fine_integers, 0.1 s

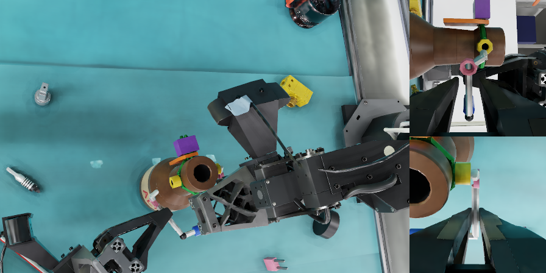R -79 -65 140, 1 -3 -100, 27 -96 4, 4. L -92 29 130, 62 -78 8, -2 9 100, 17. Camera -114 199 696, 19 -38 -90, -9 -92 37
-7928,-6535,14042,30774,4188,157,374,-9227,2910,12988,14143,5196,5094,1699

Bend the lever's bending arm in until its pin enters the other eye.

-7903,-6524,14040,30779,4186,168,0,-11160,4826,14113,14184,5055,4946,1778
